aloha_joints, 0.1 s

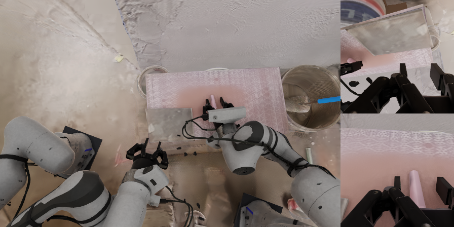R joints 12 -3 34 -140 -128 162 -40, 400 -62 335, 72 38 -58, 47 -88 0, 57. L joints -15 -77 -63 -148 -27 114 -56, 136 112 460, 66 5 -75, -7 100 0, 42. Camera 120 71 1242, 18 3 -98, 34 -94 4
[-0.269, -1.340, -1.093, -2.575, -0.478, 1.988, -0.970, 0.47, 0.217, -0.045, 0.590, -2.447, -2.229, 2.836, -0.702, 0.64]

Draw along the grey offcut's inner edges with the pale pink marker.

[-0.269, -1.340, -1.093, -2.575, -0.478, 1.988, -0.970, 0.48, 0.219, -0.056, 0.590, -2.452, -2.217, 2.836, -0.709, 0.64]
